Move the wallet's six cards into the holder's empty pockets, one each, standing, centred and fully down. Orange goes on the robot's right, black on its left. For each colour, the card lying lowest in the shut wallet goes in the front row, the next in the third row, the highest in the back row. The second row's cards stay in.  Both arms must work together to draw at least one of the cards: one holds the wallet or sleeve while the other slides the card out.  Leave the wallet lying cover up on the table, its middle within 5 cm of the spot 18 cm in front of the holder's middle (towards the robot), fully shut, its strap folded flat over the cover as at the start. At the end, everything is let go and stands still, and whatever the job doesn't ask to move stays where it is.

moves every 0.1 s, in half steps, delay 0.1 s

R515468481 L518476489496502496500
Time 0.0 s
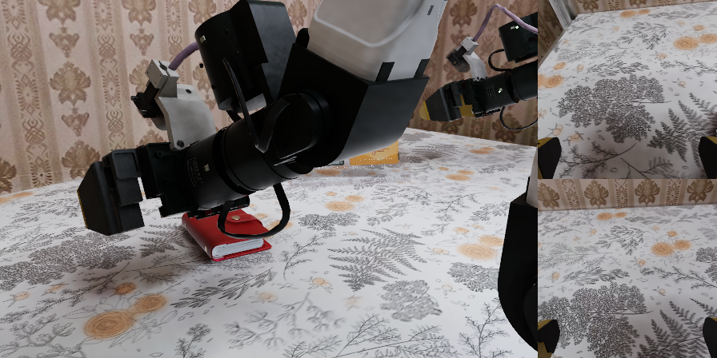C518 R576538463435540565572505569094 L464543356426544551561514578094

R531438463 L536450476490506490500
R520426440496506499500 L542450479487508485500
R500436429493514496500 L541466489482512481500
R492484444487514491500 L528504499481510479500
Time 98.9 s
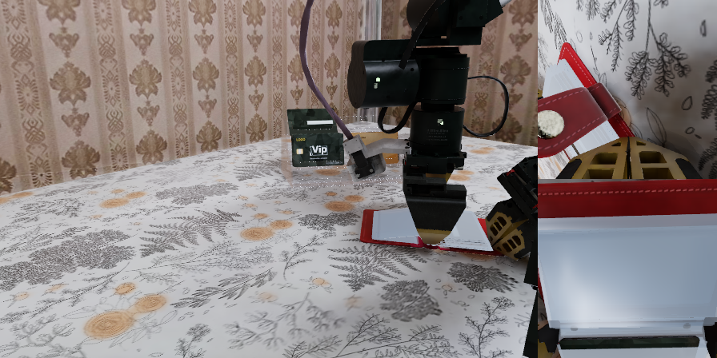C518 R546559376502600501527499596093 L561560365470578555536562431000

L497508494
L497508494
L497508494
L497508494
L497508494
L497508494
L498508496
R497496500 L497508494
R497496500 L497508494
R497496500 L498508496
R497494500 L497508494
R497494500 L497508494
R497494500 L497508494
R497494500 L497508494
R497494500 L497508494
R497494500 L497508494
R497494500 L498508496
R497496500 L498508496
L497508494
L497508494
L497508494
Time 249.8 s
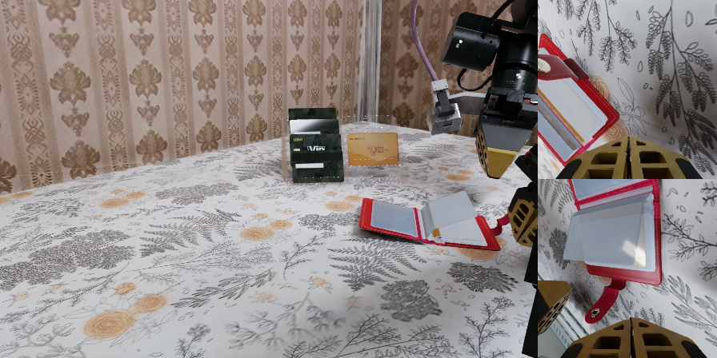C518 R571546388468580450528559576000 L564555357477585547533552421000

R497494483489500506500 L478478518519496506500
R504498484490500505500 L478480512516494506500
R507498487493498502500 L481482509514494505500
R504496490 L486484509510496504500
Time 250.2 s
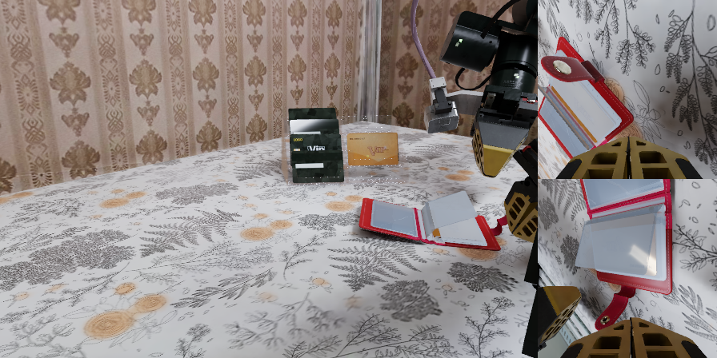C518 R569546387464577447527563573000 L563553360476582552531558424000

R498492496 L492490506507496501500
R499494499 L493496502
R499496501 L496500499
R499496501
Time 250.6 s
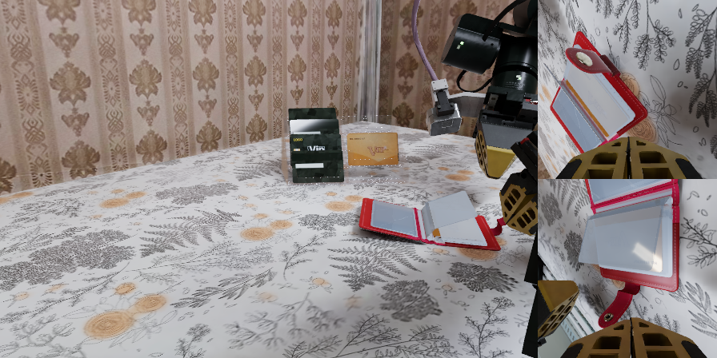C518 R569546385465576445526564572000 L562551361474579556531561427000

R499496501
R499496501
hold
hold
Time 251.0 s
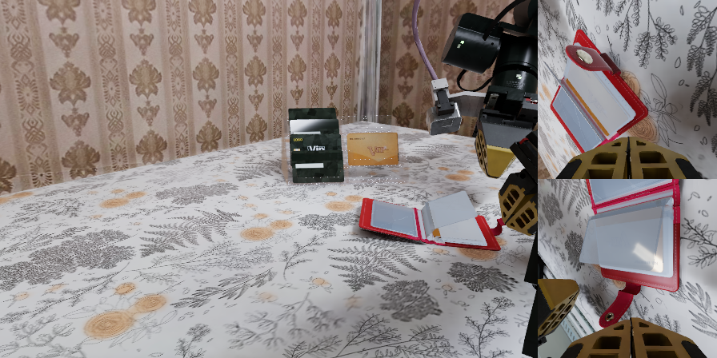C518 R569545385464576445526565572000 L562551361474579556531562427000

hold
hold
L498512511
L495522526499496499500
L494530536499494499500
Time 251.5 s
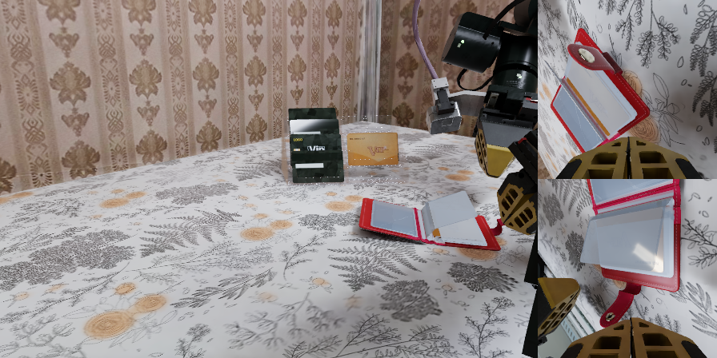C518 R569545385464576445526565572000 L561551361473579556532562428000

L499540540496496502500
R494520497507496498500 L508536532
R487540493514492494500 L515528528
R481558491521490492500 L521522525503504497500
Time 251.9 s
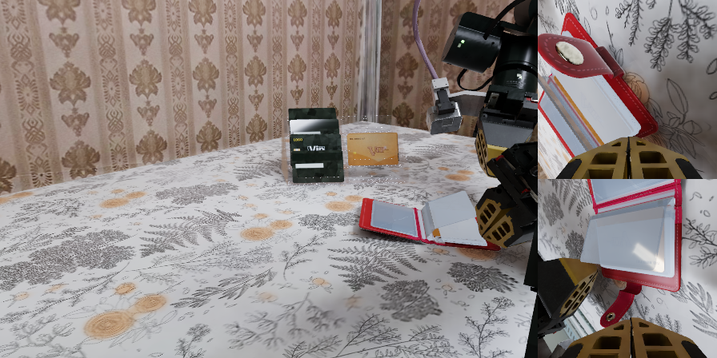C518 R569545385464576445526564572000 L558556364469579553534561429000

R476574494524490489500 L519522521501504496500
R477556504521494492500 L515528514
R479534511515498498500 L515530511
R470520518510500501500 L512530508
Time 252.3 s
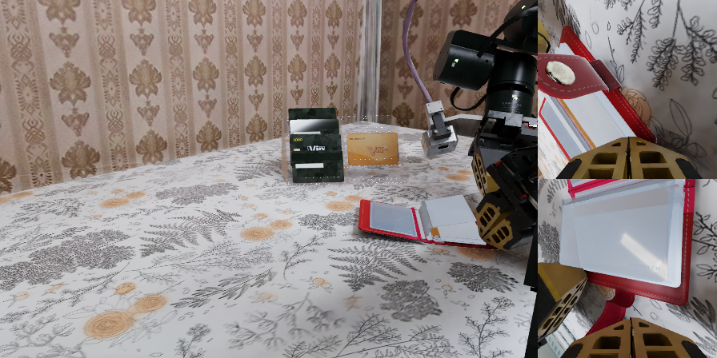C518 R568553382472582449524557578000 L559558366470578555535562430000

R463518520507500501500 L512530505496504499500
R460524520506500500500 L510530501496506499500
R467528518 L508530500493506499500
R478534515 L508530497493506499500
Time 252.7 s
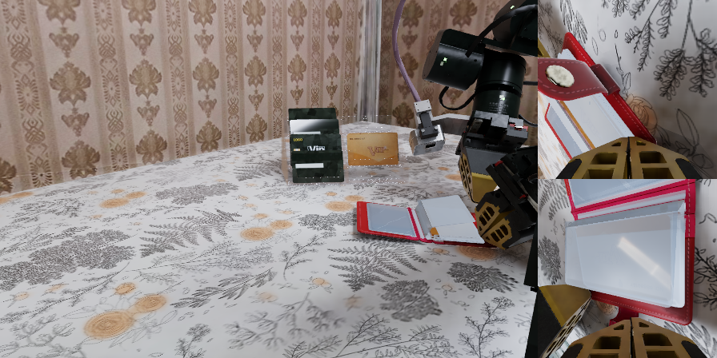C518 R564553383471582450523556579000 L560558368470577556535564431000

R485538513 L505528494492504500500
R482532513 L503522491492504500500
R478526515 L500518489490502502500
R475520515 L498516490492502503500
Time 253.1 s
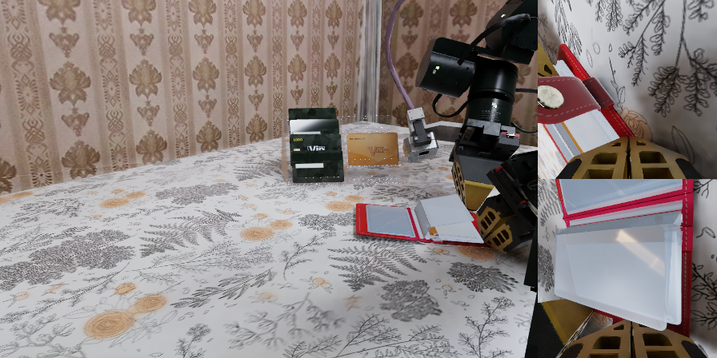C518 R562556383472582450523556579000 L561560369472577557535563431000

R474518517 L498516490493502502500
R477518516 L498516490493502502500
R478520518 L498514490493502502500
R482516516 L497514489493502502500
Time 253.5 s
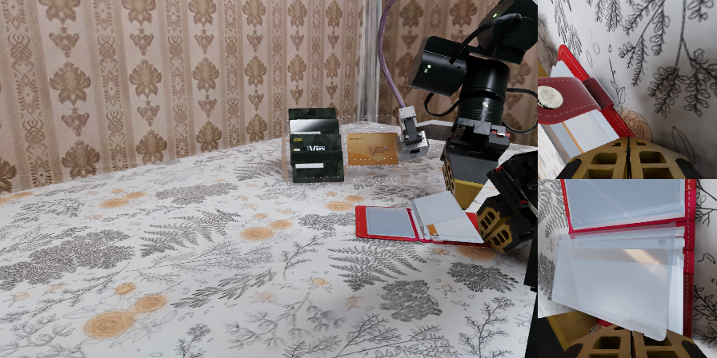C518 R559555383471582450522556580000 L561560369472577557535563431000

R488510516504500496500 L497514489493502502500
R496508516505500494500 L497514489493500502500
R501508514504500493500 L497514489493500502500
R503514514503502491500 L497514489493500502500
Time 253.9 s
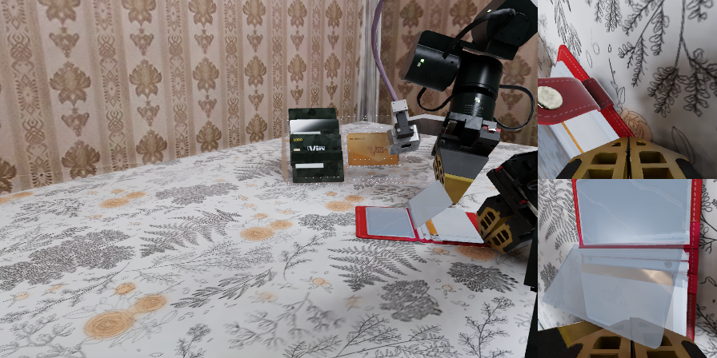C518 R556554384469581451520556580000 L561560369472577557535563431000

R506516514503502491500 L497514489493502502500
R505516513504502493500 L497514489493502502500
R503516514504502493500 L497514489493500502500
R503516514504502493500 L497514489493500502500
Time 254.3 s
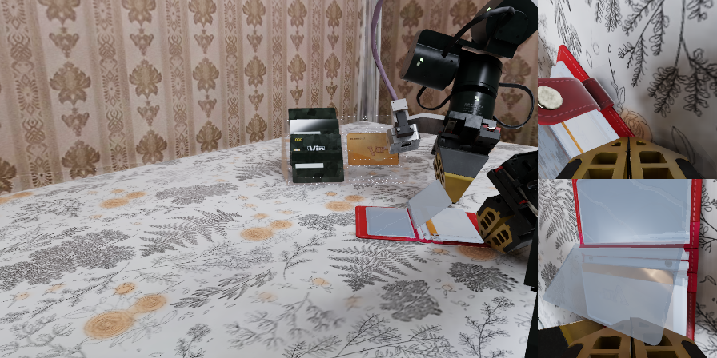C518 R556553384469581451521556580000 L561560369472577557535563431000

R503516514504502493500 L497514489493500502500
R503516511503502494500 L497514489493500502500
R503516508 L497514489493500502500
R504514504 L497514489493500502500
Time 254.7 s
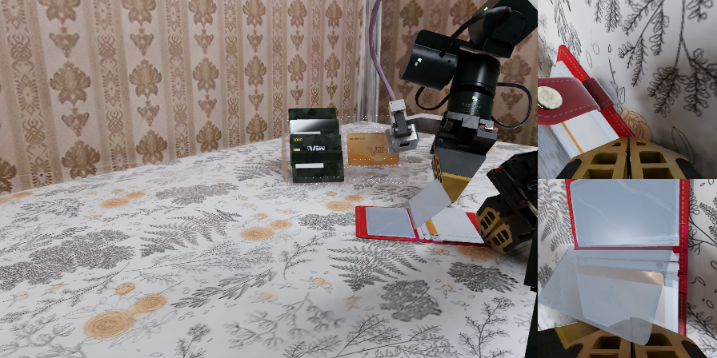C518 R556554385470582452522555581000 L561560369472577557535563431000

R501508501 L497514489493500502500
L497514489493500502500
L497514489493500502500
L497514489493500502500
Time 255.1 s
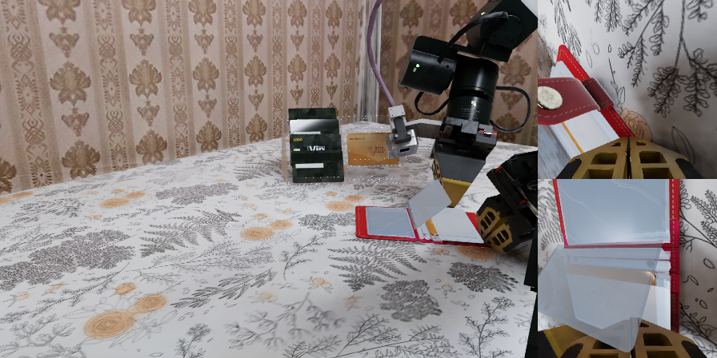C518 R556555386471583452523554581000 L561560369472577557535563431000

R509500503500494500500 L497514489493500502500
R514502505500492500500 L497514489493502502500
R519504506500490500500 L497514489493500502500
R519504504499490499500 L497514489493500502500
R518506498499490499500 L497514489493500502500
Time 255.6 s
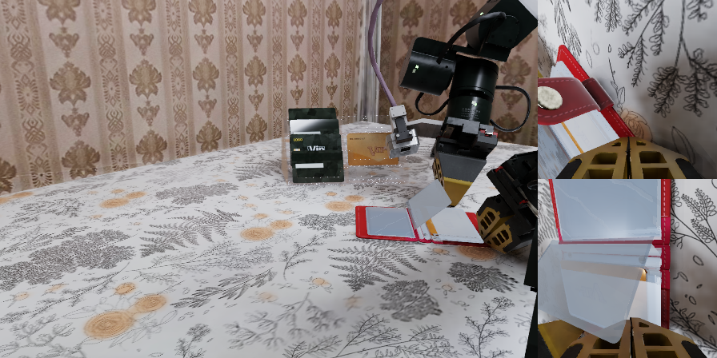C518 R557556387472584453521554582000 L561560369472577557535563431000

R518510495497492500500 L497514489493500502500
R515514492496494499500 L497514489493500502500
R515518492 L497514489493500502500
R517518491494498497500 L497514489493500502500
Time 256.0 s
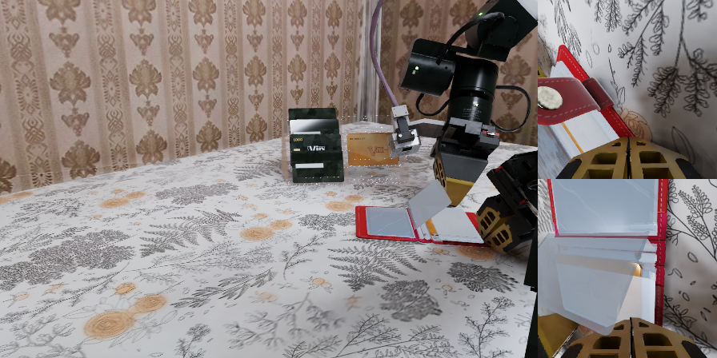C518 R558556388473584453518553583000 L561560369472577557535563431000

R517514491494498497500 L497514489493500502500
R517510491 L497514489493500502500
R515510490 L497514489493500502500
R515510490 L497514489493500502500
R515510490494500497500 L497514489493500502500
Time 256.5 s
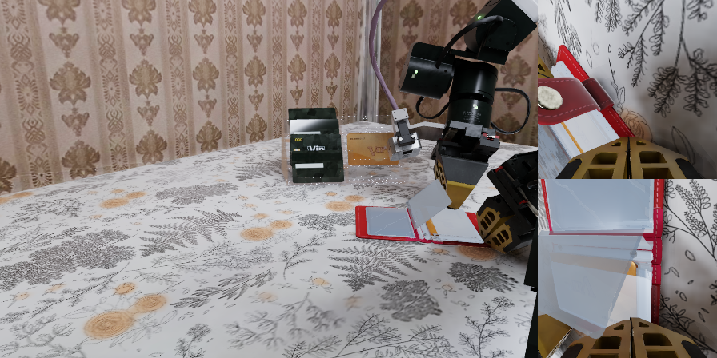C518 R558557388474584452518553583000 L561560369472577557535563431000

R511506491 L497514489493500502500
R507504493 L497514489493500502500
R508504494 L497514489493500502500
R508504497 L497514489493500502500
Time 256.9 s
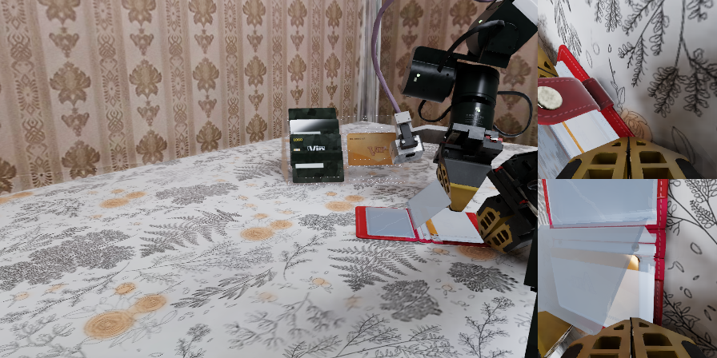C518 R559558387474583450517554582000 L561560369472577557535563431000

R507504498 L497514489493502502500
R506504500 L497514489493502502500
R506502500 L497514489493500502500
R511498500 L497514489493500502500
R516492501 L497514489493500502500
R521492501 L497514489493500502500
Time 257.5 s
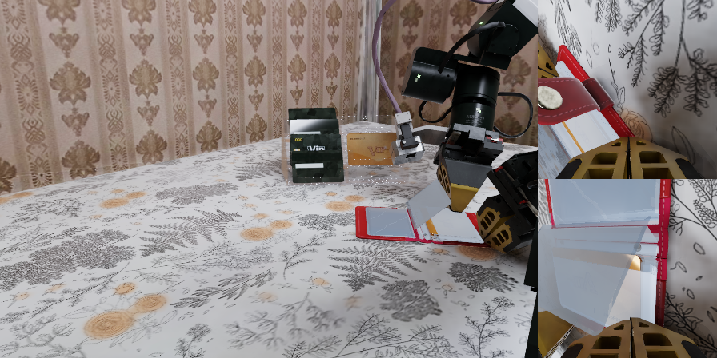C518 R559558387473582450517556581000 L561560369472577557535564431000

R525492499 L497514489493500502500
R527492498 L497514489493500502500
R523492499 L497514489493500502500
R516494501 L497514489493500502500
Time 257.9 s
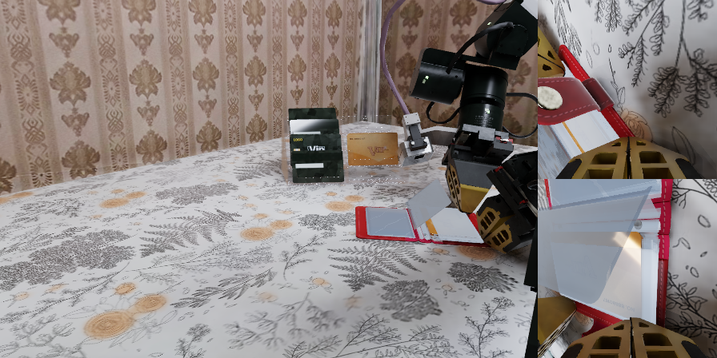C518 R563558386474582449517556581000 L561560369472577557535564431000

R511498502 L497514489493500502500
R500490506504502504500 L497514489493500502500
R490484507506502505500 L497514489493500502500
R490484507506502505500 L497514489493502502500
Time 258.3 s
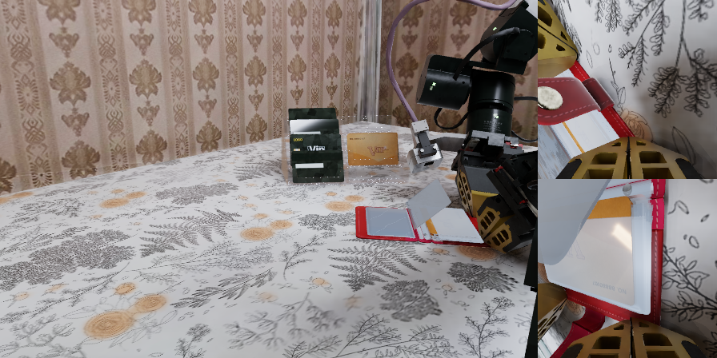C518 R566560385477582448519556581000 L561560369472577557535564431000

R489484506506502505500 L497514489493500502500
R489484506506502505500 L497514489493500502500
R490484507506502505500 L497514489493500502500
R490484507506502505500 L497514489493500502500
R490486505503502506500 L497514489493500502500
R493490502 L497514489493502502500
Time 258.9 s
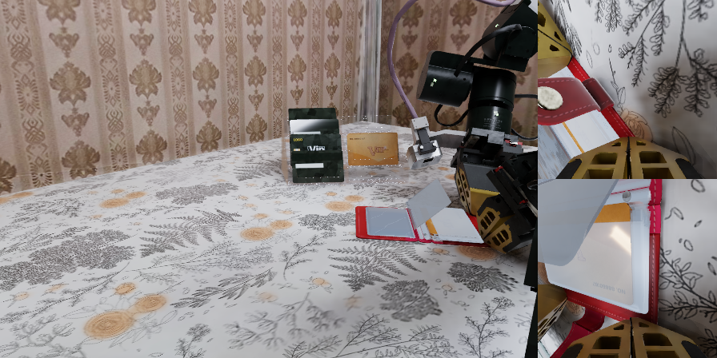C518 R566559386475583450518554582000 L561560369472577557535564431000

R496494499 L497514489493502502500
R497498497 L497514489493500502500
R499498499 L497514489493500502500
L497514489493500502500
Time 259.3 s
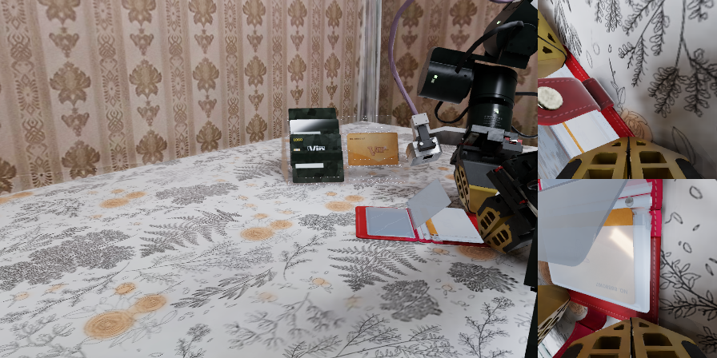C518 R565558387475583451518554582000 L561560369472577557535564431000

L497514489493500502500
R494498500 L497514489493500502500
R489500500 L497514489493500502500
R485500502 L497514489493500502500
R479498502 L497514489493500502500
R475498504 L497514489493500502500
R475502504 L497514489493500502500
R477508504 L497514489493500502500
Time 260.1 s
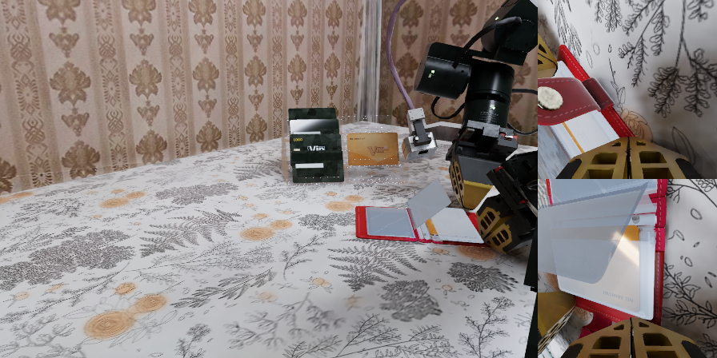C518 R563556387472583451517554582000 L561560369472577557535564431000

R482514502498498493500 L497514489493500502500
R489518500498498493500 L497514489493500502500
R494518500498498493500 L497514489493500502500
R500518500498500493500 L497514489493500502500
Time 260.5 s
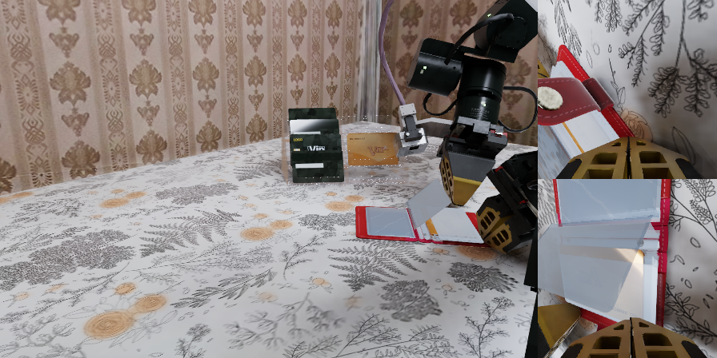C518 R560556387471583451517554582000 L561560369472577557535564431000

R500518500498500493500 L497514489493500502500
R499518499498498493500 L497514489493500502500
R499518499498498493500 L497514489493500502500
R500514500498498493500 L497514489493500502500
R500506500 L497514489493500502500
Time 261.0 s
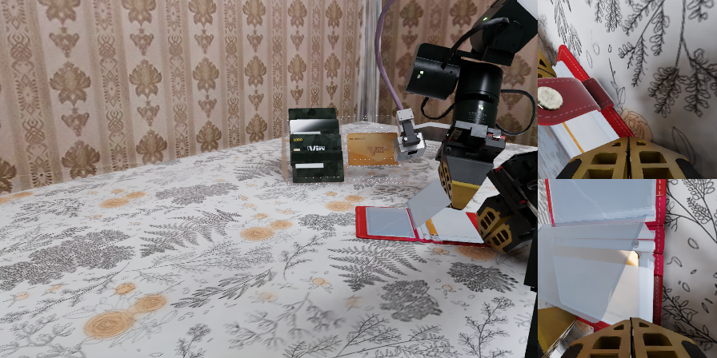C518 R560557388473583451518554582000 L561560369472577557535564431000

L497514489493500502500
L497514489493500502500
L497514489493500502500
L497514489493500502500
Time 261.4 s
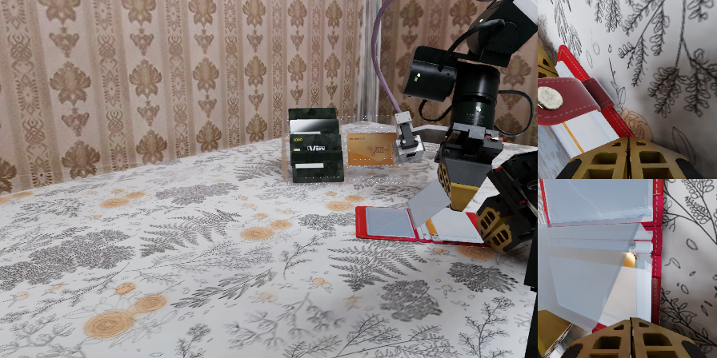C518 R560558387475583451519554582000 L561560369472577557535564431000

R510498498 L497514489493500502500
R518496495 L497514489493500502500
R527498495 L497514489493500502500
R535498492 L497514489493500502500
R538502492 L497514489493500502500
R534506493 L497514489493500502500
R517504497 L497514489493500502500
R508504500 L497514489493500502500
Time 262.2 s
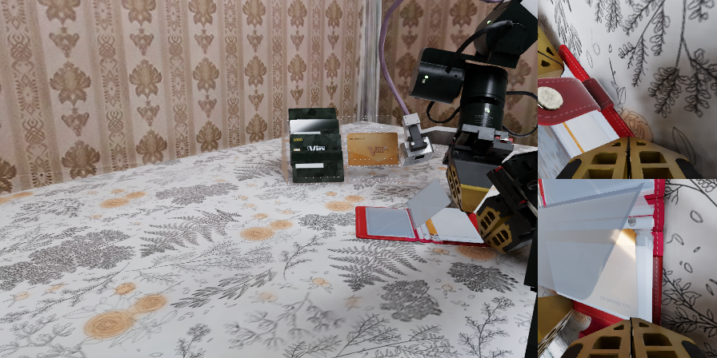C518 R563558387475583450519555582000 L561560369472577557535564431000

R503502500 L497514489493500502500
R499502501 L497514489493500502500
R493502502 L497514489493500502500
R489502503 L497514489493500502500
R485502505 L497514489493500502500
R482502505 L497514489493500502500
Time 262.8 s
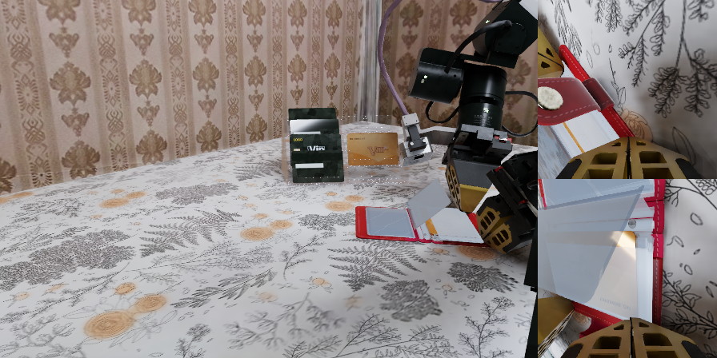C518 R562558387476583450519555581000 L561560369472577557535564431000

R487502505 L497514489493500502500
R492502503 L497514489493500502500
R497504503 L497514489493500502500
R497504503 L497514489493500502500
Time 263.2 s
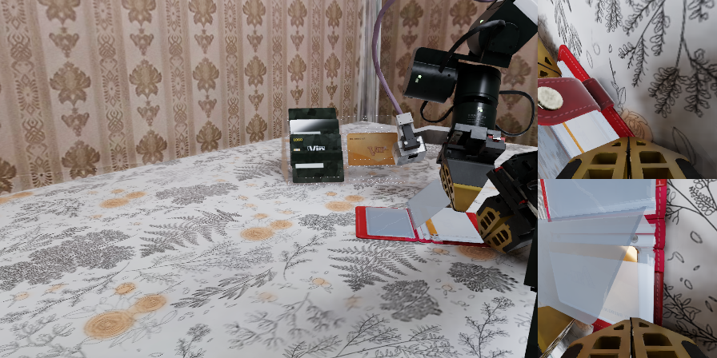C518 R561558387475583450519555581000 L561560369472577557535564431000

R497502503 L497514489493500502500
R497502503 L497514489493500502500
R497504503 L497514489493500502500
R497502503 L497514489493500502500
R497502503 L497514489493500502500
L497514489493500502500
L497514489493500502500
L497514489493500502500
L497514489493500502500
L497514489493500502500
L497514489493500502500
L497514489493500502500
R492492503 L497514489493500502500
R485480505 L497514489493500502500
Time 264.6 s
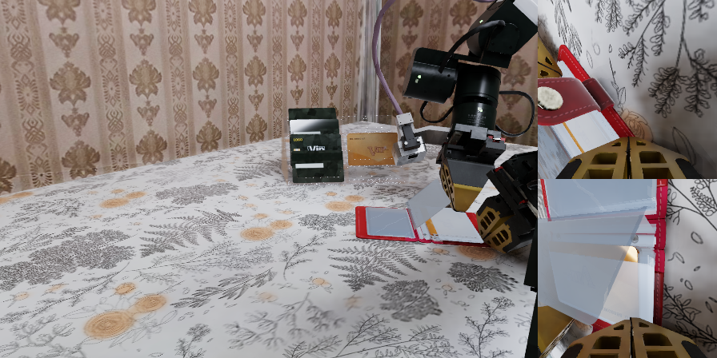C518 R560558387475583450518555582000 L561560369472577557535564431000

R471472508499502501500 L497514489493500502500
R463466507 L497514489493500502500
R462462503483502503500 L497514489493500502500
R466460501472502507500 L497514489493502502500
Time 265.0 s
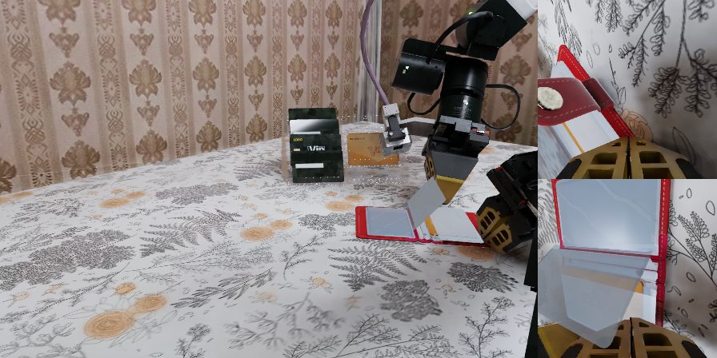C518 R554555389473583452517554583000 L561560369472577557535564431000

R463460501470502505500 L497514489493500502500
R457460499475500504500 L497514489493500502500
R447468495480498504500 L497514489493500502500
R446480494485496502500 L497514489493500502500
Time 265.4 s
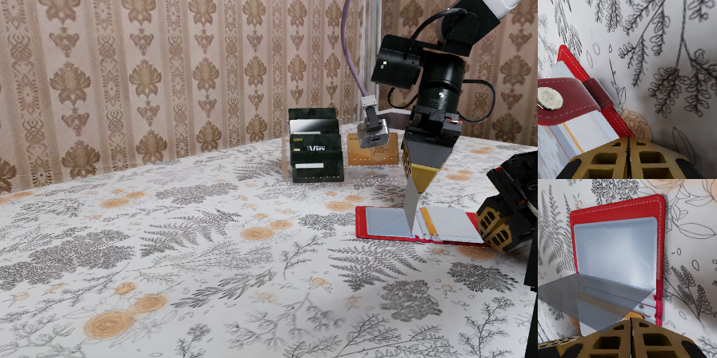C518 R548553392470579447518559579000 L561560369472577557535564431000

R454502493486498498500 L497514489493500502500
R460520493486498498500 L497514489493500502500
R476528491486498498500 L497514489493500502500
R484528488487498499500 L497514489493500502500
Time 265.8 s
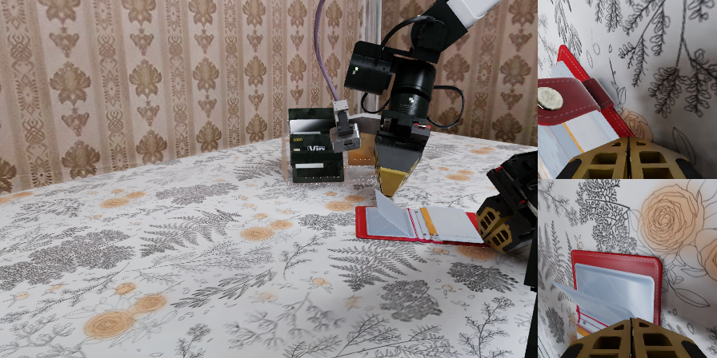C518 R538556393470578445517561578000 L561560369472577557535564431000

R490510488489498503500 L497514489493500502500
R490492488490498505500 L497514489493502502500
R497458489490498505500 L497514489493500502500
R500426489490498505500 L497514489493500502500
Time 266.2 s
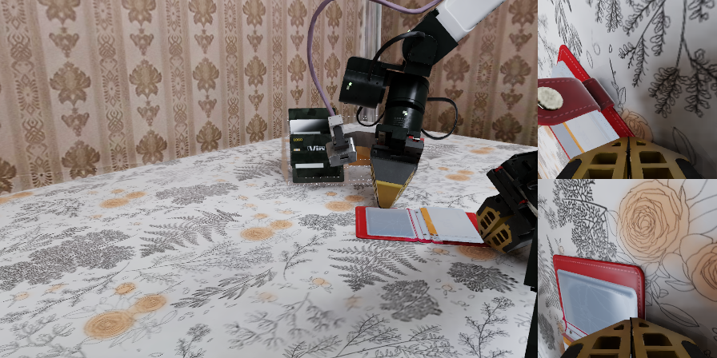C518 R537559394472578444519561577000 L561560369472577557535564431000

R504414481500498500514 L497514489493500502500
R510408474510496495510 L497514489493500502500
R514416470521496492524 L497514489493500502500
R517426467529496489515 L497514489493500502500
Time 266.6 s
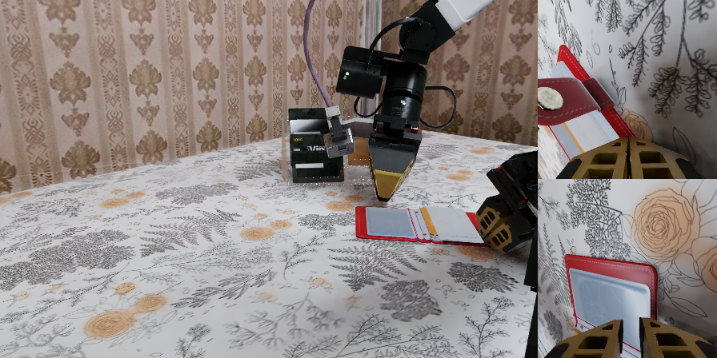C518 R537555393475581447519558579015 L561560369472577557535564431000

R520440470536498485526 L497514489493500502500
R523452475540500480518 L497514489493500502500
R525456479543504480527 L497514489493500502500
R525460482544504479518 L497514489493500502500
